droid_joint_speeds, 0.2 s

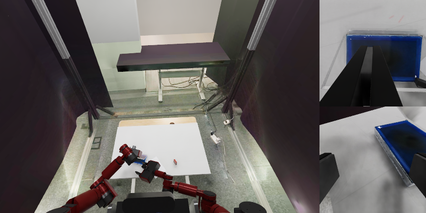R joints 132 -110 9 49 12 -19 -145, 429 127 38, 45 76 -47, 84 -53 -6, 78. L joints -123 -105 136 -79 -4 95 -34, 529 175 79, 33 -9 -94, -26 -96 0, 0. Camera -77 -47 1226, 70 0 -71, -3 -100 -3

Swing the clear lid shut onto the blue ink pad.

[0.01, 0.00, -0.01, 0.00, 0.02, 0.00, 0.00, 0.00, 0.00, 0.00, 0.00, 0.00, -0.01, 0.00, 0.01, 1.00]
